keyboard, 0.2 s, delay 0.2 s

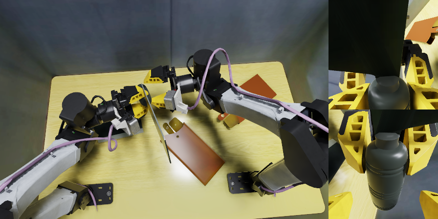R -43 515 212, -98 13 -15, -19 -84 51, 72. L -56 496 177, 94 7 35, 14 83 -55, 36. Camera 697, 0 96 28, 100 0 0

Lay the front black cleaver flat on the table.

R> a6 f1 x10 L> x36
